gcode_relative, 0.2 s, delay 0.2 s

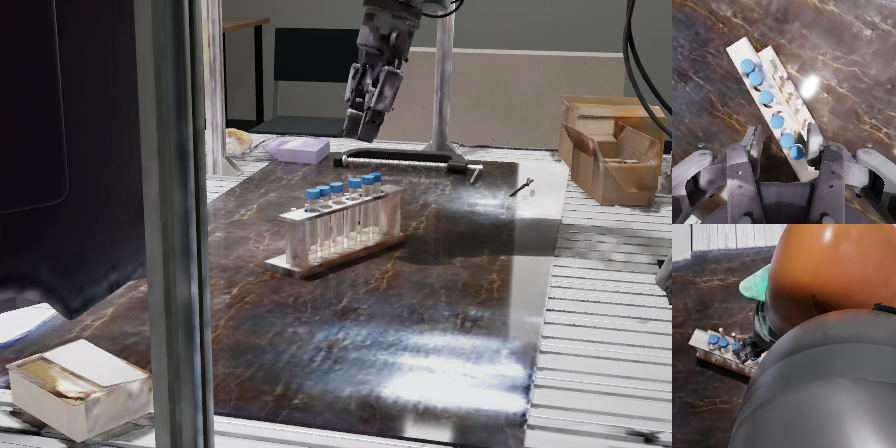R 517 -27 179, 23 23 -95, 52 -85 -8, 41. Camera 248 1313 434, 21 -94 -28, -98 -22 0

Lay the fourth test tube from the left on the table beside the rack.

G91 G1 X1.0 Y1.2 Z-6.1 A1.2 B-2.7 C4.8 S41.5
